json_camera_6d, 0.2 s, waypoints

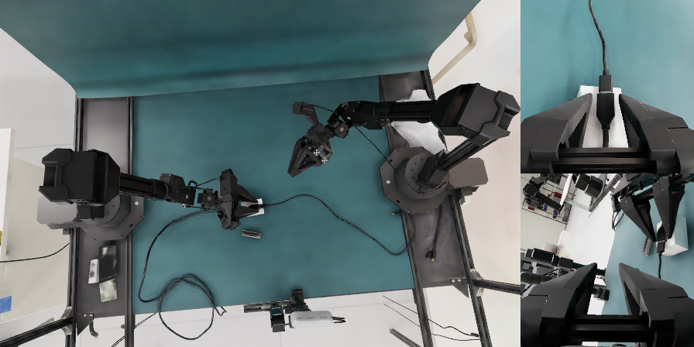R 87 -12 856, -70 71 5, -18 -25 95, 21. L -20 97 960, 86 17 48, 9 88 -47, 25. Camera 1007, -1 -22 -98
{"right": {"position": [0.087, -0.012, 0.856], "rotation": [-0.693, -0.654, -0.303, -0.181, -0.249, 0.951], "gripper": 0.021}, "left": {"position": [-0.020, 0.097, 0.960], "rotation": [0.502, -0.452, -0.738, 0.091, 0.876, -0.474], "gripper": 0.025}}

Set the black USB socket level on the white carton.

{"right": {"position": [0.087, -0.012, 0.856], "rotation": [-0.692, -0.654, -0.305, -0.183, -0.250, 0.951], "gripper": 0.022}, "left": {"position": [-0.020, 0.097, 0.960], "rotation": [0.502, -0.452, -0.738, 0.091, 0.876, -0.474], "gripper": 0.000}}
